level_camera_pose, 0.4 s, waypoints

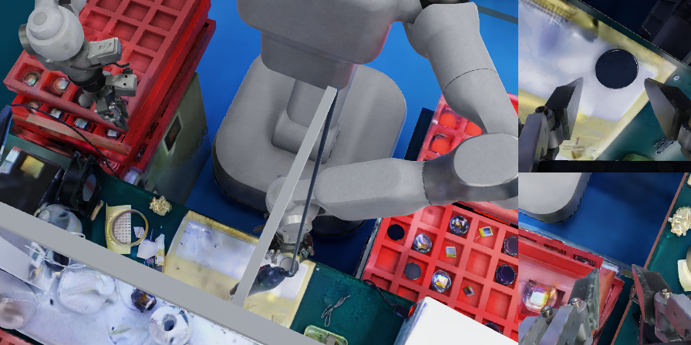R -300 1158 604, 23 97 -10, 10 -13 -99, 31. L 65 1270 312, 1 99 -12, 100 1 9, 54. Camera 1313, 0 92 38, 100 0 0
R425790401523597490510487401031 L516817328501599488600501509054

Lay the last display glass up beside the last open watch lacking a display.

R425790401523597490510487401032 L517824327501599488600500509055
